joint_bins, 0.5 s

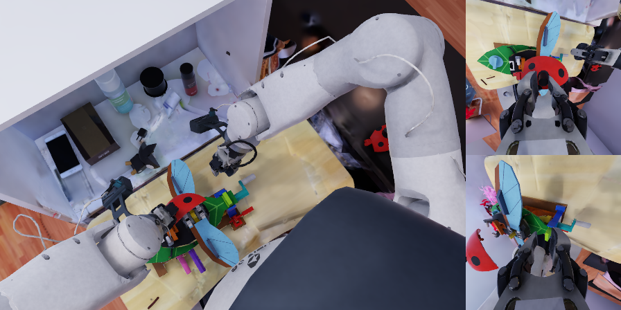R joints 24 -70 -66 -103 83 7 19, 363 -78 188, 0 42 -91, -1 -91 -42, 23. L joints -34 -60 55 -130 -91 20 10, 323 83 288, 26 -34 -90, 10 -92 37, 18. Camera 131 39 1150, 25 -17 -95, -57 -82 0

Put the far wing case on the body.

128 128 128 128 128 128 128 49 139 124 129 132 131 124 135 0
